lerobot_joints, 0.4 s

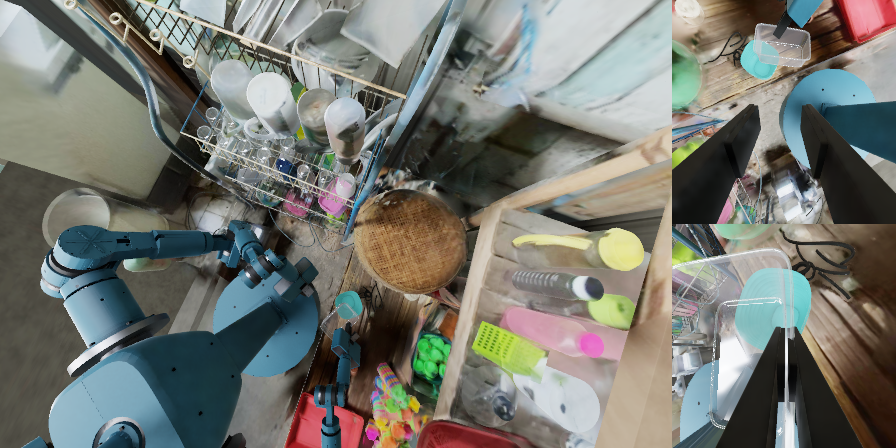R joints 98 -66 36 106 10 -58 -120, 355 -251 141, 44 36 -82, 6 -93 -37, 2. L joints -118 -103 152 -113 -36 111 -5, 338 3 366, -8 -43 -90, -98 -14 15, 33. Camera 495 24 1256, 9 12 -99, 80 -60 0
{"right_j1.pos": 97.9, "right_j2.pos": -65.6, "right_j3.pos": 36.2, "right_j4.pos": 106.1, "right_j5.pos": 10.0, "right_j6.pos": -57.5, "right_j7.pos": -120.3, "right_grip.pos": 2, "left_j1.pos": -117.9, "left_j2.pos": -103.3, "left_j3.pos": 151.5, "left_j4.pos": -113.4, "left_j5.pos": -35.7, "left_j6.pos": 110.7, "left_j7.pos": -5.0, "left_grip.pos": 47}

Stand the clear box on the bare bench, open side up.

{"right_j1.pos": 85.2, "right_j2.pos": -54.5, "right_j3.pos": 38.2, "right_j4.pos": 109.4, "right_j5.pos": 1.1, "right_j6.pos": -48.6, "right_j7.pos": -126.4, "right_grip.pos": 0, "left_j1.pos": -117.9, "left_j2.pos": -103.3, "left_j3.pos": 151.5, "left_j4.pos": -113.4, "left_j5.pos": -35.7, "left_j6.pos": 110.6, "left_j7.pos": -5.0, "left_grip.pos": 48}
